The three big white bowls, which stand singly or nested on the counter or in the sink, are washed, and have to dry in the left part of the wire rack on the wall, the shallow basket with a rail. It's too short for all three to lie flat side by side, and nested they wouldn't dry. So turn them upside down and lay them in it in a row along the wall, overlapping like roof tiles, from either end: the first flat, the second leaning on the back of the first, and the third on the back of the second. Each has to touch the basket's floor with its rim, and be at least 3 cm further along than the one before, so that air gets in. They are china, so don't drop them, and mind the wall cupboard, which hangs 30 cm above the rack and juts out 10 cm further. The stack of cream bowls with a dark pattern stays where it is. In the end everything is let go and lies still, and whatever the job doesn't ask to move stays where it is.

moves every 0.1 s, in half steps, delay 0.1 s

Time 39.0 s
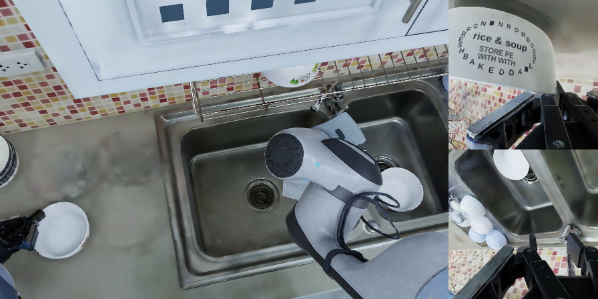C567 R570722340550580533415537539041e572613220 L385766318552541575414521548007e411637247

R547570500500534529500 L501498496
R539562500499530526500 L501498496
R544568503499532526500 L501482496
R546572506500534529500 L501464496
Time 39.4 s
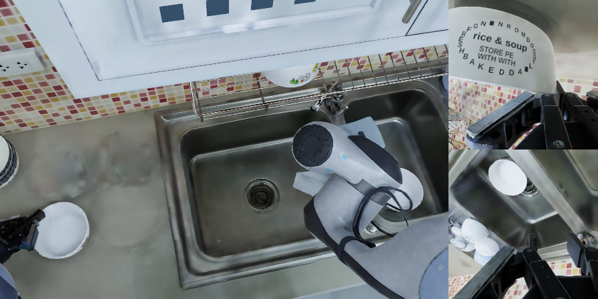C567 R577729341546584528418528549041e573613225 L385766318552541575414521548007e411637247

R542566507501532525500 L501458496
R545572509501534527500 L502444498
R549576512501536527500 L504438499
R546570516499534526500 L507440497
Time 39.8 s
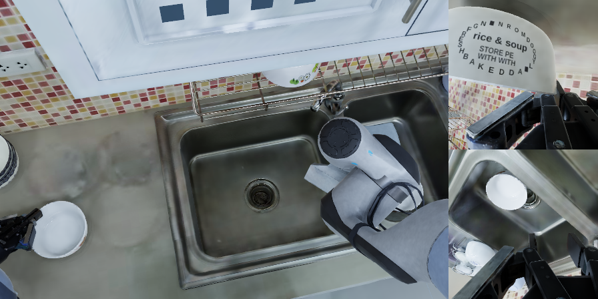C567 R585739342539589523424517563041e574613233 L384762318551541576414519547007e413635245

R550572523499534526500 L507454497
R553574530501534525500 L507470497
R552572533501532525500 L509482498
R556578536501534525500 L508490500496502497493
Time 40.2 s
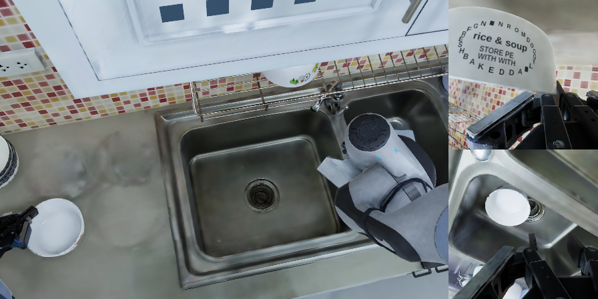C567 R593749343531593518433508574041e575614242 L384757318550541576414519547007e415632241

R558580537501534525500 L506490499496502497493
R557578539501530523500 L506490501496502497493
R561580539501530523500 L504490501
R563580540501530523500 L504490503
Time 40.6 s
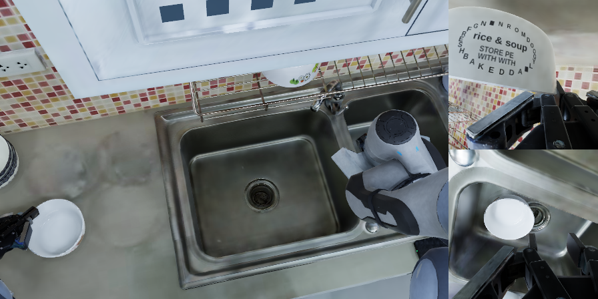C567 R601759346523596515446500584041e578618254 L384756317551541576414520547007e415631241

R564580538501528523500 L502492502
R561582539501528523500
R559582541501528525500
R557582541501528525500
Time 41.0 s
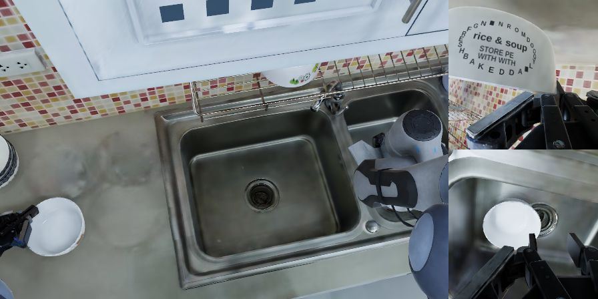C567 R611770349515598512460494591041e582623265 L385755318551541575414521547007e416631241

R556582543503528525500 L498504498
R556582543503530525500
R556582543505530526500
R554584542499526522500
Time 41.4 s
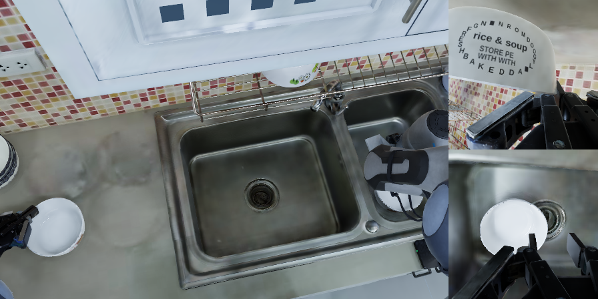C567 R620781353506599511475491596041e591631274 L385755318551541575414521547007e416631241

R550584543494522519500
R545580540490518516500
R531568537489516514500
R521558535485512511500
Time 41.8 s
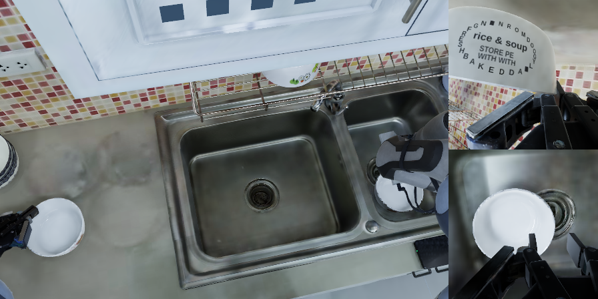C567 R629791356502600508485493599041e600640281 L385755318551541575414521547007e416631241

R516548530484510507500
R513540525485508505500
R512534521485506503500
R509532516487506501500
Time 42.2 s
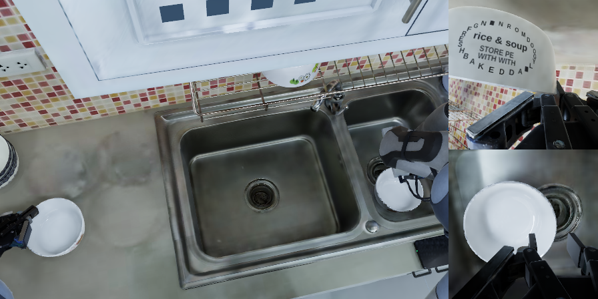C567 R632798359500600501488499599041e602647286 L385755318551541575414521547007e416631241

R507528514489504502500
R508526512489504502500
R508526510489504502500
R511526508488504499500
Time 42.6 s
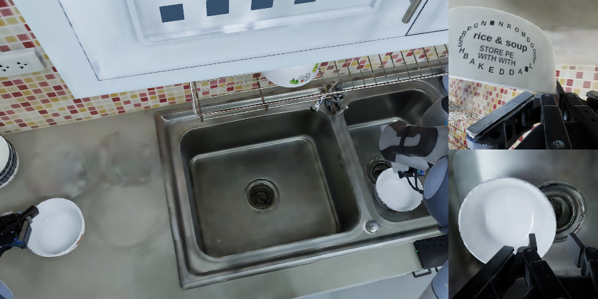C567 R633801360500600496488504599041e602651289 L385755318551541575414521547007e416631241

R509520508490504500500
R505516507494504501500
R501512506
R500510502
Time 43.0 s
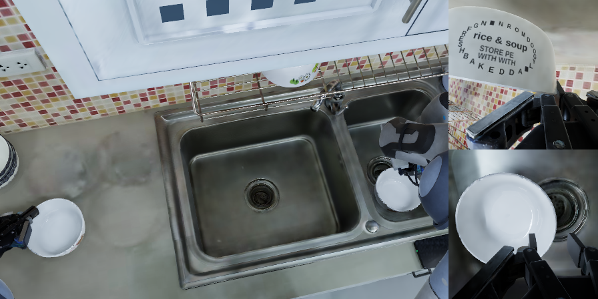C567 R635803361501600493489507599041e602654291 L385755317551542575414521547007e416631241

R498508500
R498506500
R500506502
R500506502
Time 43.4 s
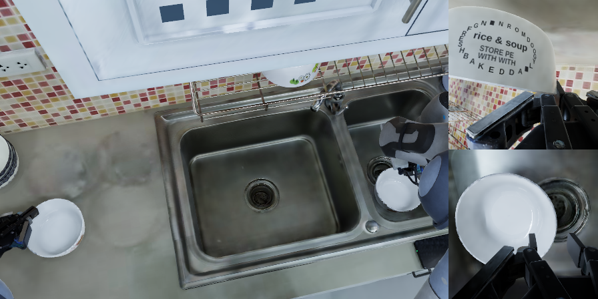C567 R635803361500600492489508599041e602654291 L385756317551542575414521547007e416631241

R500504502
hold
hold
hold
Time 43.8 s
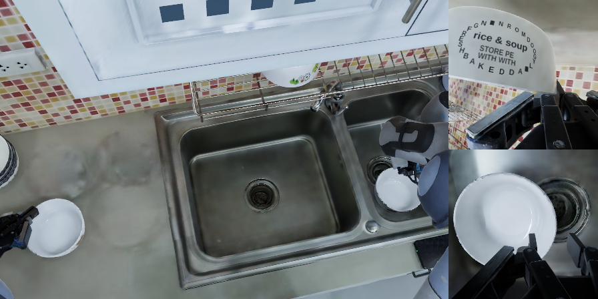C567 R635804362500600491490509599041e602655292 L385756317551542575414521547007e416631241

hold
hold
hold
hold
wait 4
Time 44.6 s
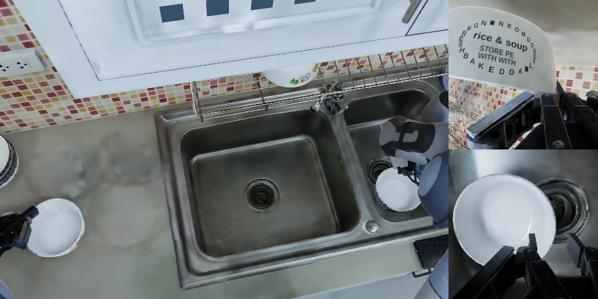C567 R635804362500600491490508599041e603655292 L385755317551542575414520547007e416631241

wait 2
R495512503486498497500 L513496505493502505493
R492526507474498497500 L525494509487504512493
R492548511470500496500 L544488515475506523493
R494570519473500494500 L561478521465508531493
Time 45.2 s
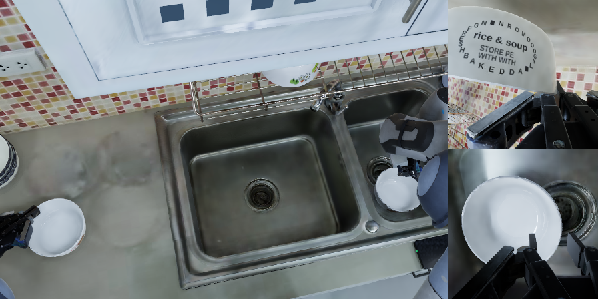C567 R634804360499599486490514598041e603656292 L385756318552543574415520548007e416631241

R501578516483498494500 L575464524460508536493
R508576512491498494500 L586452520459506538493
R511560506495498495500 L585452512461504539493
R511540504497500493500 L583456505461504539493
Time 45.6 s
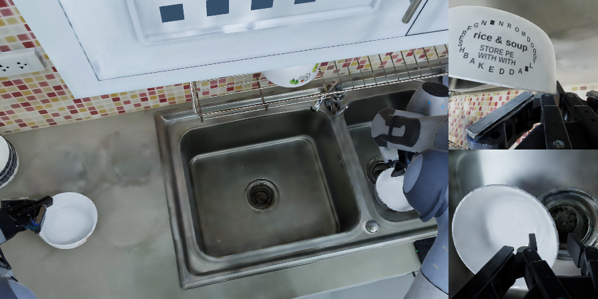C567 R632813361500597475489525596041e602666297 L394755324546566559415514550007e428624238

R511522506 L580460500461504539493
R509510508 L575464502463504539493
R507506508 L574462505465504540493
R505506505 L576462510467506540493
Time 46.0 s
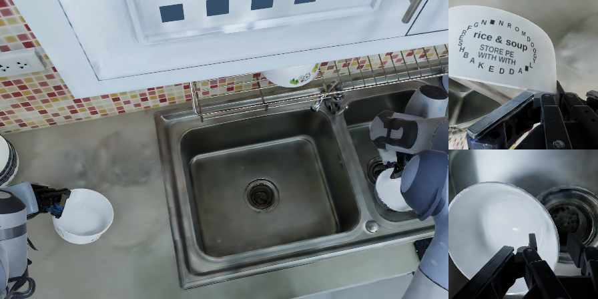C567 R633815361500597475490525596041e602669298 L405752327534585540415509553007e438619232

R504508503501498496460 L579456513473506539493
R500510502500498498460 L581450515479508541493
R500508502500500500462 L567454510489506532493
R502506502502500500477 L568448508496506530493
